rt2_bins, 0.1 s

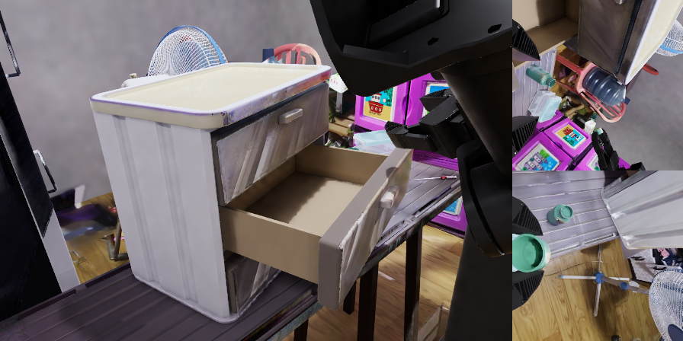R 438 -172 317, 20 57 -80, 96 -29 3, 38. L 110 200 292, 84 -52 -19, -37 -79 49, 61. Camera -162 733 457, 72 -57 -40, -64 -77 -7

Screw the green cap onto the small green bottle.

0 127 128 128 130 128 128 181 130 125 129 125 127 125 93
